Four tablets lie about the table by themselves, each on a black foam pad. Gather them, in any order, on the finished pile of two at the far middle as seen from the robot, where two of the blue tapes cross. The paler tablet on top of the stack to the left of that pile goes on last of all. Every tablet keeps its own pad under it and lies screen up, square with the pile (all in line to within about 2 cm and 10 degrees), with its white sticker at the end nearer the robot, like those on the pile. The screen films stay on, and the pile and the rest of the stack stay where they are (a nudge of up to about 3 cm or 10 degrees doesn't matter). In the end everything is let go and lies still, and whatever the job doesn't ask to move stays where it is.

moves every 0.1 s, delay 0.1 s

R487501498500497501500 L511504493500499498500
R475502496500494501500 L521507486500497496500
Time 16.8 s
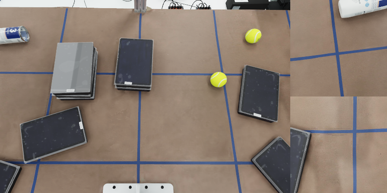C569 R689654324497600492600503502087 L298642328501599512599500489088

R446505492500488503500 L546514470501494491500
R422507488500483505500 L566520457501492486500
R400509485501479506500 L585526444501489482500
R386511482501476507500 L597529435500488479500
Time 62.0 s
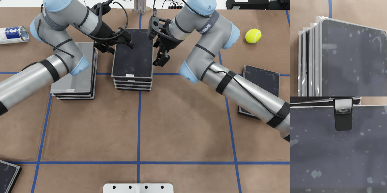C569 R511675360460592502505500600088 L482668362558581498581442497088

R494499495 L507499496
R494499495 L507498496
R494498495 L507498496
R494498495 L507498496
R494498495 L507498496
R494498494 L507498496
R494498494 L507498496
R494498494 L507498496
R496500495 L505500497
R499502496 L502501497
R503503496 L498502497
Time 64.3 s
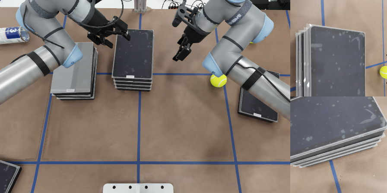C569 R537668361465594499534514593087 L480652360559581497581441497088

R634516496478549487500 L497491503
R635515496479549487500 L497496502
R635514496480550486500 L498499502
R635514496482550485500 L499502501
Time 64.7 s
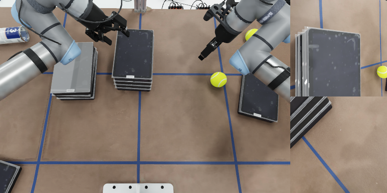C569 R569672361474596494569523568087 L479649361559581498581441497088

R635514496483550484500 L500503501
R635514496484550484500 L500503500
R635514496485550483500 L500503500
R634515496486550483500 L500503500
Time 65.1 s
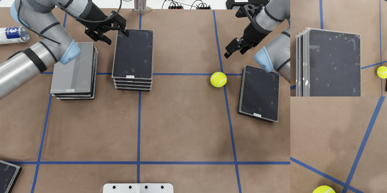C569 R600675362483598489593520531087 L479649361559581498581441497088

R632515495487549482500
R616513497490543484500
R600512497492537485500 L502500499
R570509497495526489500 L502500498
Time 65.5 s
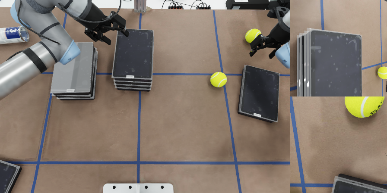C569 R630678363491598484599508491087 L479649362559581498581441497088

R546506496497516493500 L502499498
R527504496498509496500 L502499498
R515503495499505498500 L502500498
R509503495 L502499499
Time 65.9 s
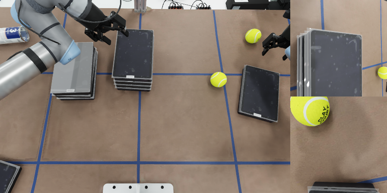C569 R643679363495598482597501474087 L479649361559581498581441497088

R505502495
R504502495
R502501497
hold
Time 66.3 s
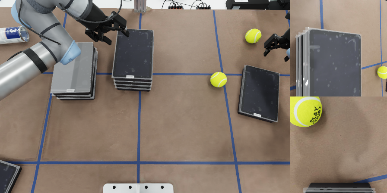C569 R645680362495598482596500472087 L479649361559581498581441497088

hold
hold
R498500501
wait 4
R498508501
R499516500
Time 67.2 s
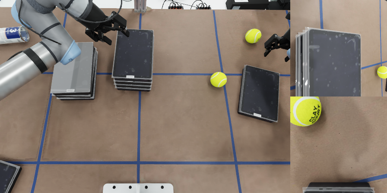C569 R645680362495598482596500472087 L479649361559581498581441497088

R499530500
R499543500
R499546501
R500546501
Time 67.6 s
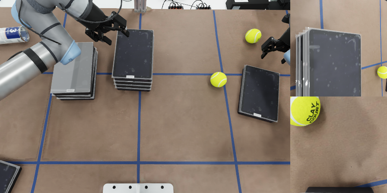C569 R645686362495598482596500473087 L479649361559581498581441497088

R500537500
R500528500
R500526498
R500528497
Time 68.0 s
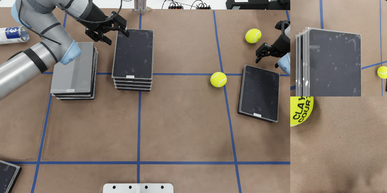C569 R645695362495598482596500473087 L479649361559581498581441497088

R500522496
R500516496
R500509496
R500505497
